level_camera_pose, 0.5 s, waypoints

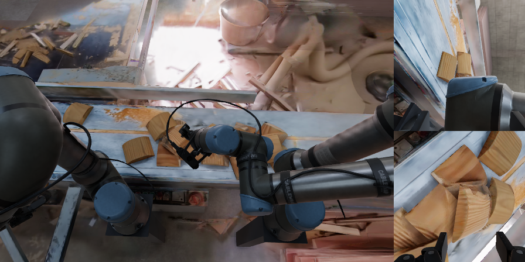R -18 766 401, -32 85 42, -70 -51 50, 60. L -485 732 193, 59 37 71, 24 -93 29, 88. Camera 1037, 1 86 50, 100 -1 0
R495691350468585542430449550060 L379683298559537571524407529088

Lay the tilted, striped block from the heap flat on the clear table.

R487702338480575563448438558060
